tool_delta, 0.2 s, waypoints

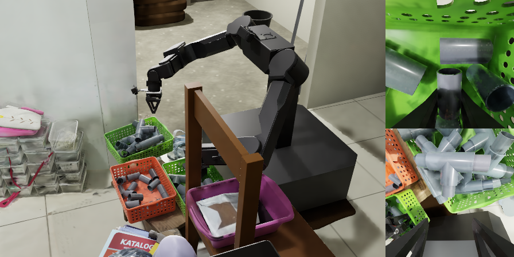R -181 1059 1709, -2 96 -26, 0 26 96, 59. L 18 1248 1433, 5 99 15, 91 -11 41, 29. Camera 1279, 0 56 83, 100 0 0

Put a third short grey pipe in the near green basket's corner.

R500500500500500500501 L500500500500500500515
